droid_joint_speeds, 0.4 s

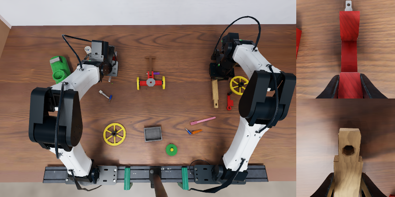R joints -5 130 98 -59 0 -1, 426 -294 36, 0 0 -100, -7 -100 0, 23. L joints -5 113 71 -17 -1 1, 469 206 75, 52 -3 -85, -11 -99 -4, 20. Camera 56 27 794, 34 0 -94, 0 -100 0

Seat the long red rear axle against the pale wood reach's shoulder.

[0.00, 0.00, 0.00, 0.00, 0.00, 0.00, 0.92, -0.07, -0.13, 0.30, -0.67, 0.21, 0.53, 0.95]
